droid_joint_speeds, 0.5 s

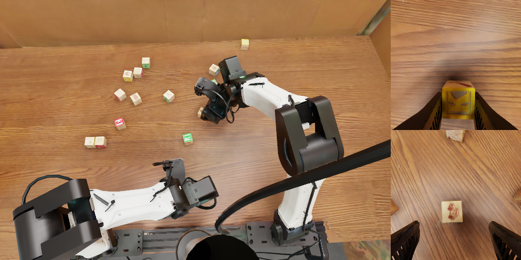R joints 16 114 76 -31 -20 -39, 408 -69 62, 23 42 -88, 87 -50 -1, 80. L joints -69 90 38 -33 -25 -74, 151 49 23, 40 7 -91, 11 -99 -2, 30. Camera -16 5 815, 42 -3 -91, -5 -100 1

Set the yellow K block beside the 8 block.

[0.00, 0.00, 0.00, 0.00, 0.00, 0.00, 0.19, 0.11, -0.21, 0.23, -0.45, 0.00, -0.01, 1.00]
